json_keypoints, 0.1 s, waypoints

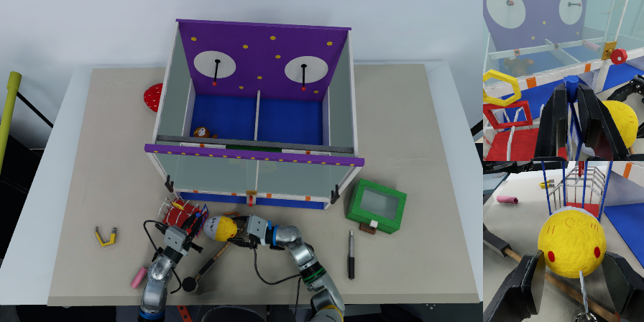R 282 27 49, 20 94 -28, 98 -21 -2, 54. L 305 115 123, 85 -53 -8, -53 -85 1, 10. Camera 75 -10 1044, 39 1 -92, -2 -100 -1
{"right": {"points": [258.8, -85.9, 81.7, 246.2, 34.8, 49.5, 318.2, 19.3, 47.9]}, "left": {"points": [203.6, 177.9, 132.4, 297.1, 101.7, 123.4, 313.2, 127.5, 123.0]}}

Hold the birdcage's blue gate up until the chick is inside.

{"right": {"points": [261.8, -85.8, 83.4, 252.3, 34.5, 51.6, 319.2, 19.9, 50.4]}, "left": {"points": [202.6, 178.1, 146.2, 297.7, 104.4, 138.3, 310.5, 124.8, 138.1]}}
